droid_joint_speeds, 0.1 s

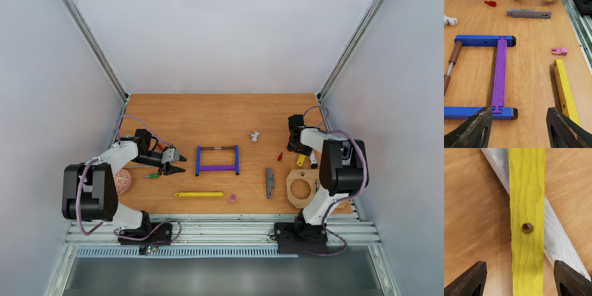R joints 1 104 60 -31 28 23, 362 -381 44, 23 -47 -85, -49 -81 32, 54. L joints 1 88 49 -52 60 91, 240 161 132, 0 -87 -50, -100 0 0, 46. Camera -107 4 858, 51 0 -86, 0 -100 0

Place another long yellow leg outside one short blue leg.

[-0.04, 0.07, -0.04, 0.12, 0.00, -0.05, 0.42, 0.00, 0.00, 0.00, 0.00, 0.00, 0.00, 0.50]
